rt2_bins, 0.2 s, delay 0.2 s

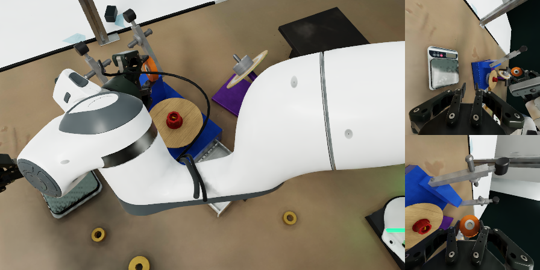R 555 -51 280, 68 -58 -45, 51 -7 86, 55. L 472 269 220, 26 -70 -66, 10 -66 74, 30. Camera 136 4 788, 39 -18 -90, -42 -91 0

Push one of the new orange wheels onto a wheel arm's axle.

0 139 132 131 121 138 140 210 128 128 128 128 128 128 171
